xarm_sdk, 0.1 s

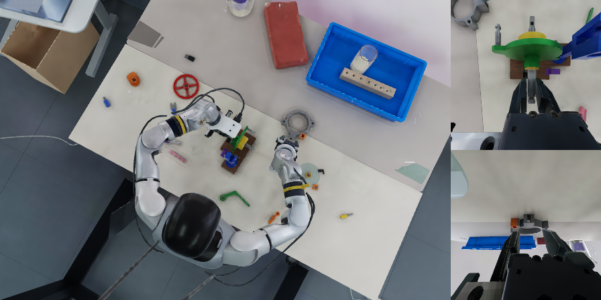R 399 -157 47, 63 -1 -78, 4 100 1, 37. L 327 41 79, -5 -48 -88, -99 13 -2, 12. Camera 49 -72 1468, 16 7 -98, 40 -91 0
right.set_servo_cartesian([399.1, -156.9, 47.3, 179.0, 39.1, 177.3])
right.set_gripper_position(379)
left.set_servo_cartesian([327.4, 40.9, 79.1, -178.8, -28.8, -98.1])
left.set_gripper_position(125)

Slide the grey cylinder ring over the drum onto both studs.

right.set_servo_cartesian([403.3, -161.3, 51.3, 180.2, 40.0, 177.1])
right.set_gripper_position(370)
left.set_servo_cartesian([327.5, 41.0, 79.3, -178.8, -28.8, -98.0])
left.set_gripper_position(0)
